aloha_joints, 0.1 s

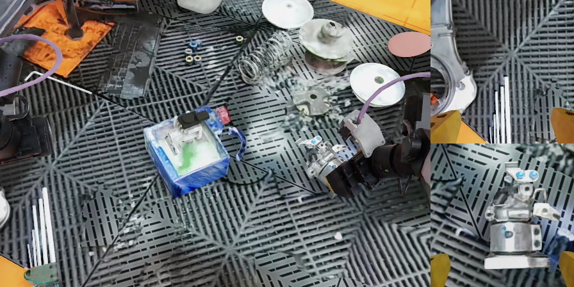R joints -12 108 80 -40 -26 -44, 434 -325 102, 42 36 -83, 62 -78 -3, 86. L joints -9 104 99 -64 -10 -22, 419 269 192, 38 11 -92, 26 -97 -1, 73. Camera 5 -12 854, 54 -7 -84, -4 -100 5
[-0.166, 1.819, 1.732, -1.113, -0.170, -0.392, 0.77, -0.204, 1.877, 1.393, -0.701, -0.455, -0.771, 0.92]

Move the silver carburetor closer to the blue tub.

[-0.166, 1.819, 1.732, -1.113, -0.170, -0.392, 0.77, -0.211, 1.934, 1.360, -0.595, -0.463, -0.794, 0.92]
